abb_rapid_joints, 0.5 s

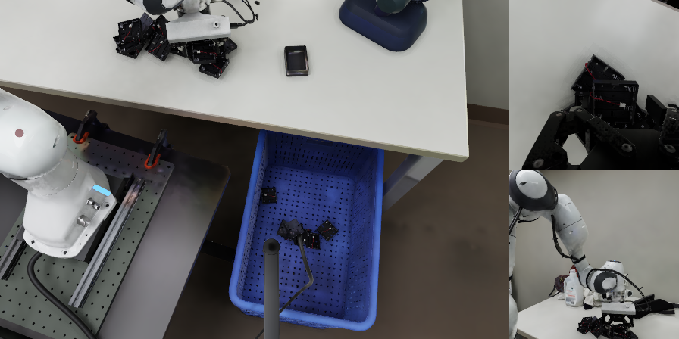R joints -9 6 -10 -146 1 153 -47, 428 -155 63, 0 -1 -100, -43 90 0, 79. Camera -152 -481 831, 37 12 -92, 30 -95 0
MoveAbsJ [-9.3,6.2,-10.3,-146.2,1.4,153.1,-47.2], vmax, fine, tool0;
g_MoveTo 78.5;

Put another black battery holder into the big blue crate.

MoveAbsJ [-9.3,8.4,-10.1,-144.6,2.4,153.1,-47.8], vmax, fine, tool0;
g_MoveTo 78.3;
